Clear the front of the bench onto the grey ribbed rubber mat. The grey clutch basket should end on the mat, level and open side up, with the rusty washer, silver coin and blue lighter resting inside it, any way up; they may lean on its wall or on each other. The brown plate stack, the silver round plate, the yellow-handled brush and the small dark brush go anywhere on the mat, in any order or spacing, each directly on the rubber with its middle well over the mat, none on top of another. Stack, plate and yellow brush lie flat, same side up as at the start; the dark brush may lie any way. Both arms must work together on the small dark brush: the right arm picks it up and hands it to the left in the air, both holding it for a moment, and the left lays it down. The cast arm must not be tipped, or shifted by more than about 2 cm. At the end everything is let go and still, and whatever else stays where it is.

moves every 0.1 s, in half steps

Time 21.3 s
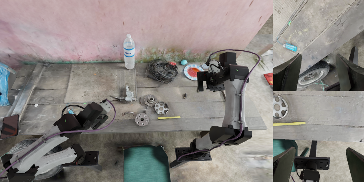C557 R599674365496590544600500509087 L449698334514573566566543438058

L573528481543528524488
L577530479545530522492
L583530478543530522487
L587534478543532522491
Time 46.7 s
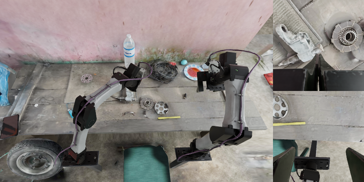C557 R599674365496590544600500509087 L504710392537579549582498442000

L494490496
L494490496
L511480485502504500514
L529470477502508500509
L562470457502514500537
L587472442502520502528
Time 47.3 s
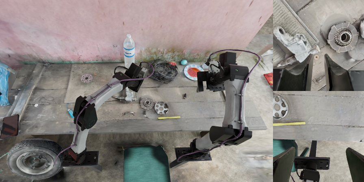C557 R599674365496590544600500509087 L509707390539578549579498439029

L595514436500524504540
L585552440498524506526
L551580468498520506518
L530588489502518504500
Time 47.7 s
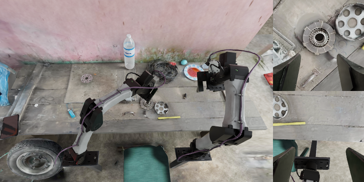C557 R599674365496590544600500509087 L522715380543580542571498430064

L512578505504512502500
L513560511506510498500
L515528511508508496500
L512508509508506496500
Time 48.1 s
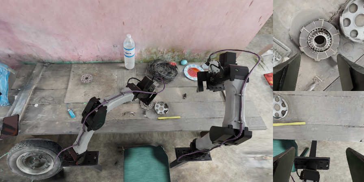C557 R599674365496590544600500509087 L523726380543581541569499428064

L508496508506506496500
L506496504506504498500
hold
hold
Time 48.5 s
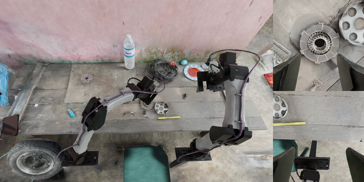C557 R599674365496590544600500509087 L523725381544579542569500428064

hold
hold
hold
L500496500
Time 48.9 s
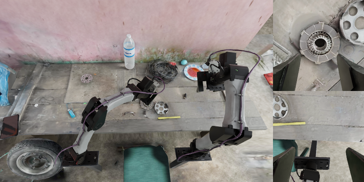C557 R599674365496590544600500509087 L523726381544579542568500427064

L508512502502504498500
L514532501502506498500
L516546501
L516556503
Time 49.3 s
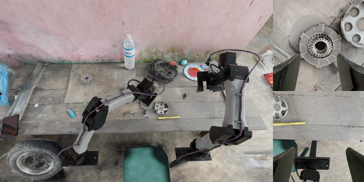C557 R599674365496590544600500509087 L524730382545579542567501426064

L512556503
L512548505
L510536506
L510530506
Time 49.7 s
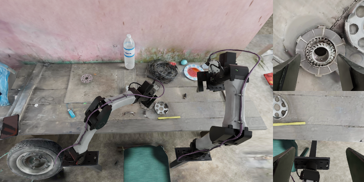C557 R599674365496590544600500509087 L525737382545579542567501426064

L508520502
L506514500
L504510498
L504508498
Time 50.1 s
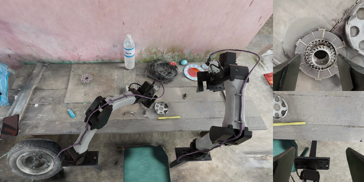C557 R599674365496590544600500509087 L525738383546578542567501426064

L502510496
L502510496
L502510496
L502510494
L502510494
L502508496
L502508496
L502508496
L502506498
L502508498
L500508498
L502506498
L502506498
L502504496
L502506498
L502506498
L502504498
L502506498
L502506498
L502506498
L502506498
L504508496498502500490
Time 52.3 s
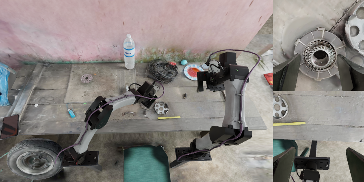C557 R599674365496590544600500509087 L525739383546578542567501425063

L506512494498502500490
L506508494498502500460
L504504496500500500460
L502502496500500500460
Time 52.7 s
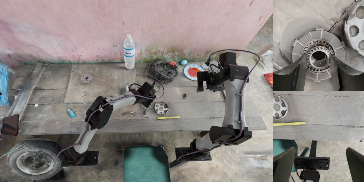C557 R599674365496590544600500509087 L526740382546579541566500425039

L500504498500500502462
L502504498500500502462
L500502498500500502462
L502502498
L500504498
L500504498
L502502498
L500504498
hold
L502502498
L502502498
L500504498
L502502498
L502502498
L502504498
L502502498
L502502498
L502502498
L500504498
L500504498
L500502498
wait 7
L500484496
L498466494
L498444492
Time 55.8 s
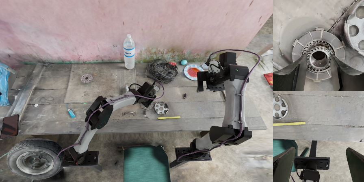C557 R599674365496590544600500509087 L526740382546579540566500425039

L496424492500498500490
L496426496
L500428506504496494490
L505428512508496492490
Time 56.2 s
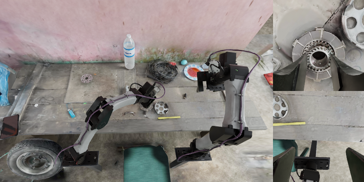C557 R599674365496590544600500509087 L524739379543583537565500424039

L505428514508496490490
L507428516510496490490
L509428518509496488490
L509428518509496488490
L509428518509496488490
L509428518509496488490
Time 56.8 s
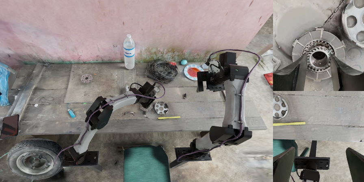C557 R599674365496590544600500509087 L524739379542583536565500424039

L509428518509496488490
L511430518511496487490
L513432517511496487490
L513438515511498487490
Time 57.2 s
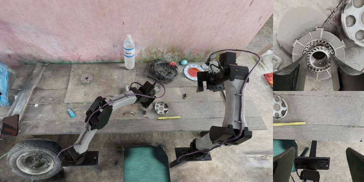C557 R599674365496590544600500509087 L524738379542583536565500424039

L509442516512496489490
L509446516510496490490
L509448516510496490490
L509448516510496490490
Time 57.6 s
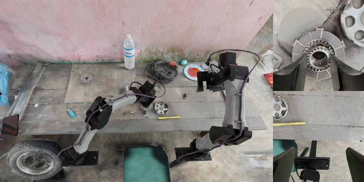C557 R599674365496590544600500509087 L524737379542583536565500424039

L509448516510498490490
L509450516510498490490
L509450516510498490490
L511450514510498490490
L511450514510498490490
L511450514510498490490
L511450516512498489490
